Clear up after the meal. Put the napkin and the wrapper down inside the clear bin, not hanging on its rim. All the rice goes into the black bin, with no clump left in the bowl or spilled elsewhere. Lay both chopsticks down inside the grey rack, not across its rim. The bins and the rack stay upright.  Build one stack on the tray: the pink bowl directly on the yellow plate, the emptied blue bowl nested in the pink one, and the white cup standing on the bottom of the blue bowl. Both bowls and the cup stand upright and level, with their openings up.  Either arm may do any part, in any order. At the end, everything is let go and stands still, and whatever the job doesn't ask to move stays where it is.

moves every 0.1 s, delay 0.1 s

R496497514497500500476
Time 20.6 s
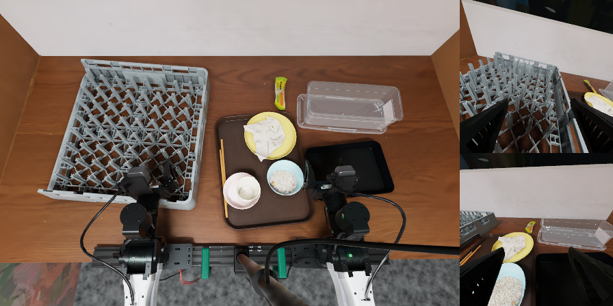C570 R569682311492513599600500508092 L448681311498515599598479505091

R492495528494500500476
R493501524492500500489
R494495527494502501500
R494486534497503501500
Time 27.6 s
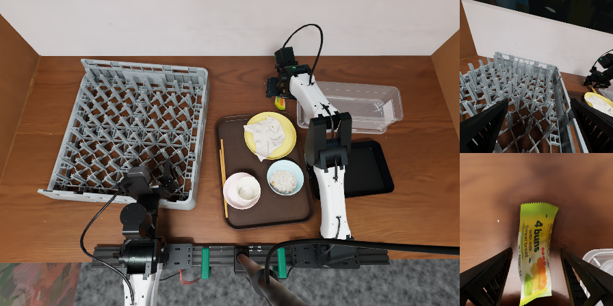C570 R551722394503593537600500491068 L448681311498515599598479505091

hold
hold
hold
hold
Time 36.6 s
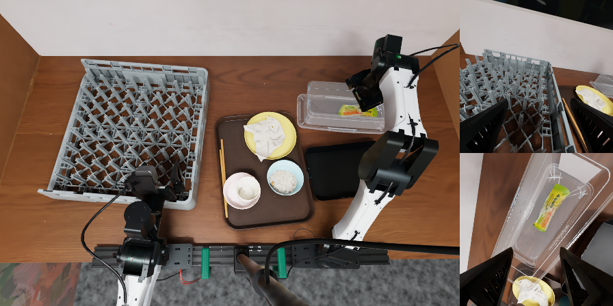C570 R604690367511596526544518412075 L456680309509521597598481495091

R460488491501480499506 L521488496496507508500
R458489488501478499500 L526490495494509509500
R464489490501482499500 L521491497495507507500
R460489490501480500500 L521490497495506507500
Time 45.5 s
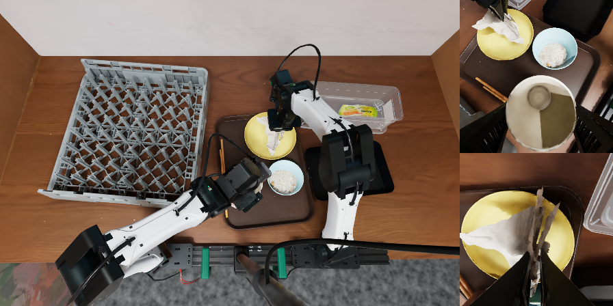C570 R546712352500600507600500503010 L517693297541585533561501421074

R502422510511527509490 L488430514505495492490
R503425507510527509490 L477439520504492493490
R503433506510526509490 L469458522503491494490
R504439506510524509490 L468471523503491495490
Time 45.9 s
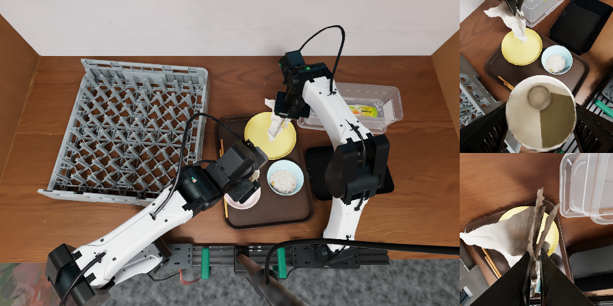C570 R548695353499599511598503481010 L512677300540584536566501425074

R504447504509520508490 L470482518502493497490
R507454504509519507490 L471487517502494497490
R509458503509518507490 L471489518502494496490
R511459503509518507490 L469492518502493496490
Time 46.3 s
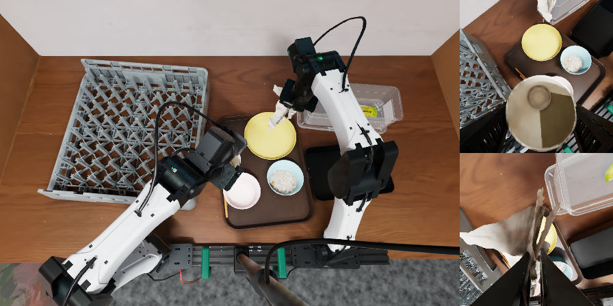C570 R551683355498599516591509459010 L498673308532585542577502436074

R515462505509519506490 L469493518502493496490
R517465506509519506490 L469494519501493496490
R518469505509518506490 L471495518501495496490
R522473507509518505490 L472496519501495497490
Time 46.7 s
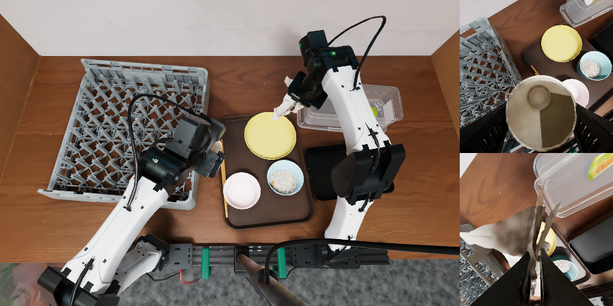C570 R557679357498598520581513443010 L486673316526585546586502448074

R525476509509519505490 L472497520501495497490
R522476510510517504490 L478497518501496497490
R525478513510519504490 L483496515501498497490
R529481516511521504490 L487496514502499496490
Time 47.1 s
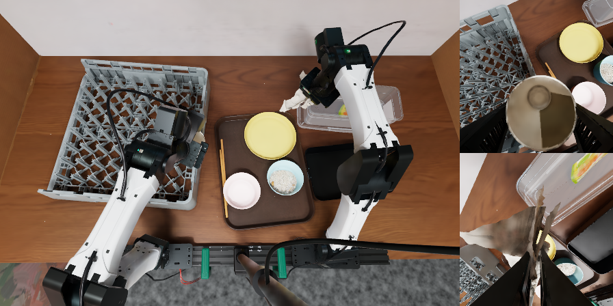C570 R565678360500597522569516429010 L475675322519587546591502458074

R534482519511523504490 L493493511503500496490
R538485519510525504490 L500491507504502496490
R537487520510525504490 L505489505504504496490
R536491520510525504490 L505489505504504496490
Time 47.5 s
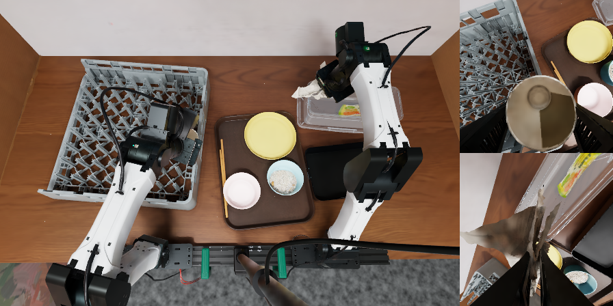C570 R577675366504595531550524417010 L471677323517588545592502461074

R534493518508524504490 L505489505504503495490
R530492516508521504490 L505488505505503495490
R524492514507517504490 L504489505504503496490
R519494511506515503490 L503491502503502498490
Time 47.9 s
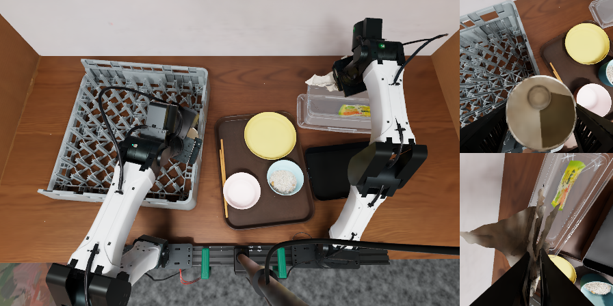C570 R588675371509593535529531409010 L472676324520587546592501460074

R515496510505513503490 L502493501503501499490
R512497509505511503490 L501497500
R511496508504510502490 L500498500
R509495507504508502490
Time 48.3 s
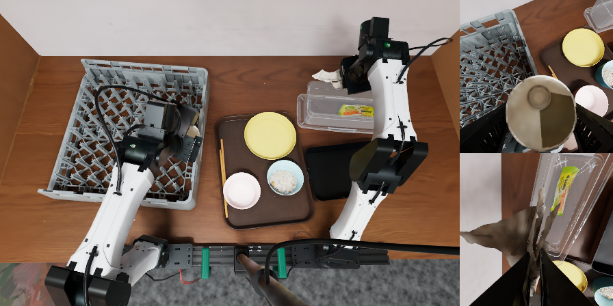C570 R593676373512593535518533407010 L472674325522585548591500459074

R506494505504506501490
R505495504503505501490
R506496505503506501490
R507498506503507502490
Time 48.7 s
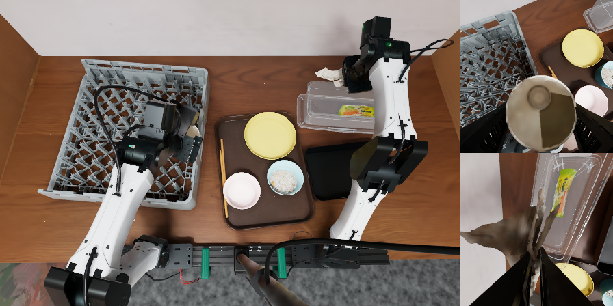C570 R595677374513593535511534407010 L472674325522585548591500458074

R506497505503506502490 L500502499
R504495504503504501490 L500502499
R502492504503502501490 L499502499
R501491503503501501490 L499502499
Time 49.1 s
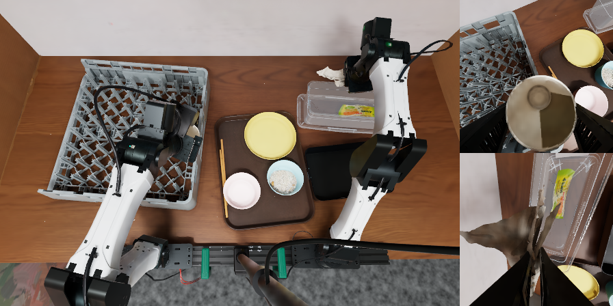C570 R597679375514593535506534406010 L472673325522585549591500458074

R501492502 L499502499
R500494501 L499502499
R500494501 L499502499
R499495501 L499502499
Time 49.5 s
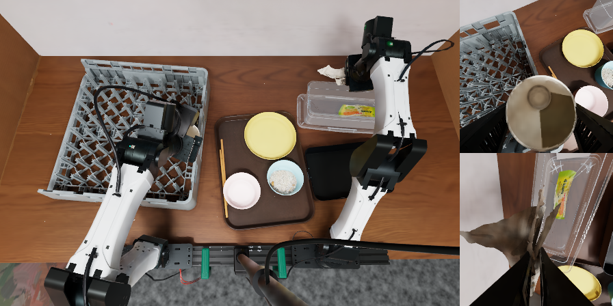C570 R597678376515592535505535406010 L472673325522585549591500458074

R499495501 L499502499
R498496500 L499502499
R498497500
R498498500
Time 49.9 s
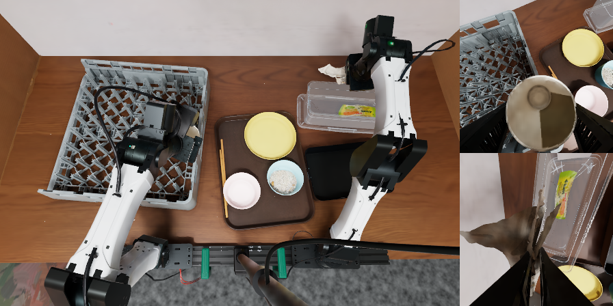C570 R597677376514592536505536407010 L472674325522585548591500458074

R499498500
hold
hold
hold
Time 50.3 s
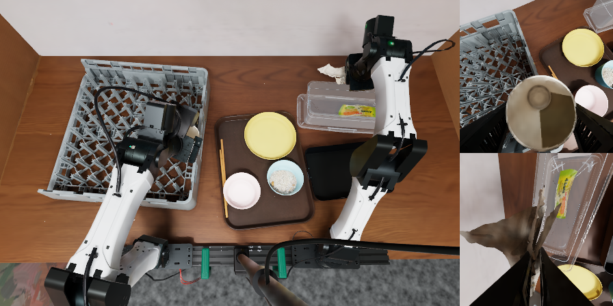C570 R597677376514592536505536407010 L472674325522585548591500458074

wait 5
R500513496498500501490
R500528493495500502490
R500530491493499503490
R501533491493499504490
R502539493494498505490
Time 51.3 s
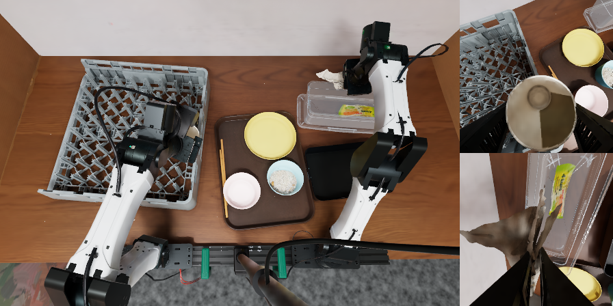C570 R597683375512593533504533406010 L472674325522585548591500458074

R501544492493498505490
R500547491492497505490
R499549493492496505490
R499553492491496506490
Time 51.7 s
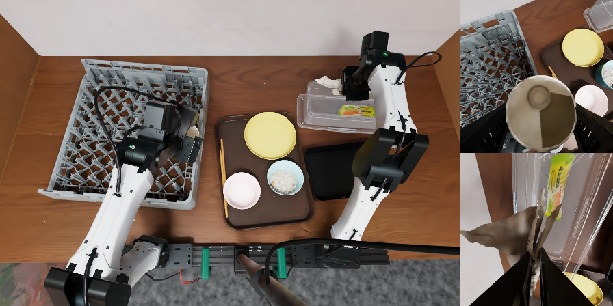C570 R598691374508595531502531405010 L472674325522585548591500458074

R499554492490496506490
R499550491491496505490
R498543492492496504490
R497537492493497503490
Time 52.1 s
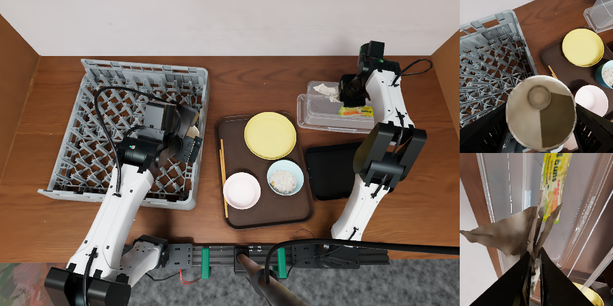C570 R599701373503596527503527404010 L472674325522585548591500458074

R498534493493497503490
R498533492493497503490
R498531492494498503490
R499529492496498502490
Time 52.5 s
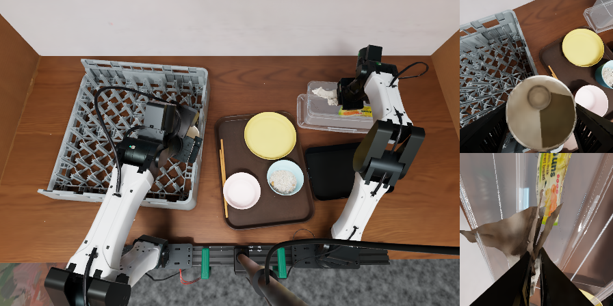C570 R599706373501597525503525403010 L472674325522585548591500458074

R499528492497498502490
R499524493496498501490
R499517496497498501490
R499514497497498501520
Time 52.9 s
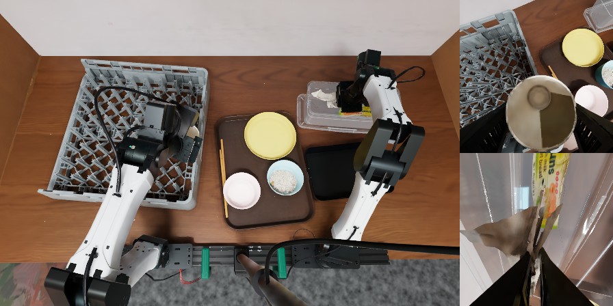C570 R600709373500597525503525403010 L472674325522585548591500458074

R498514497497498501520
R499514497497498501515
R499514497497498501500
R499514497497498500500
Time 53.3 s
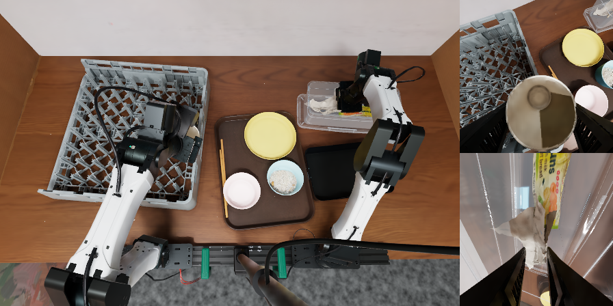C570 R600709373500597525503525403029 L472674325522585548591500458074

R499514497497498500500
R499514497497498500500
R499511497
R499507498
